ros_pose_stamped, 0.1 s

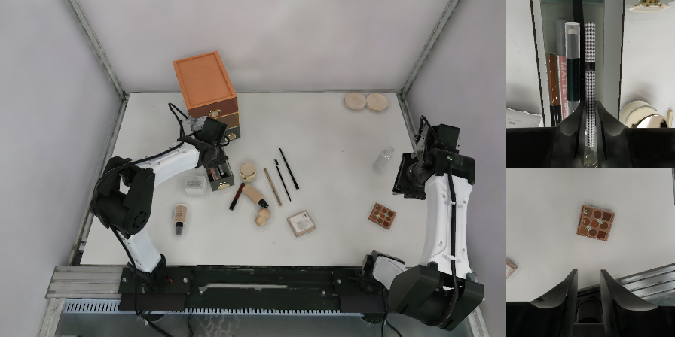R 202 -374 196, 40 -14 -91, -33 -94 0, 23. L 378 148 70, 59 3 -81, 32 -92 20, 9. Camera -171 12 940, 51 2 -86, 1 -100 -1
right_pose: {position: {x: 0.2020, y: -0.3739, z: 0.1960}, orientation: {x: 0.963, y: -0.163, z: 0.214, w: 0.036}}
right_gripper: {position: 0.0231}
left_pose: {position: {x: 0.3780, y: 0.1476, z: 0.0697}, orientation: {x: 0.932, y: 0.189, z: 0.306, w: 0.046}}
left_gripper: {position: 0.0087}

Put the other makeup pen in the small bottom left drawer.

right_pose: {position: {x: 0.2019, y: -0.3739, z: 0.1961}, orientation: {x: 0.962, y: -0.163, z: 0.215, w: 0.036}}
left_pose: {position: {x: 0.3783, y: 0.1425, z: 0.0530}, orientation: {x: 0.933, y: 0.185, z: 0.304, w: 0.047}}
left_gripper: {position: 0.0212}
